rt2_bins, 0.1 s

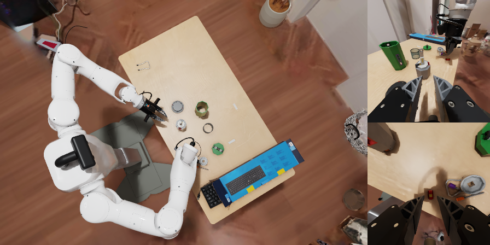R 396 -175 56, 1 0 -100, 56 -83 0, 31. L 380 69 116, 50 -71 -49, -82 -57 0, 23. Camera 388 -162 1407, 6 12 -99, 90 -43 0

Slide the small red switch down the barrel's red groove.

0 128 128 128 128 128 128 178 128 128 128 128 128 128 183
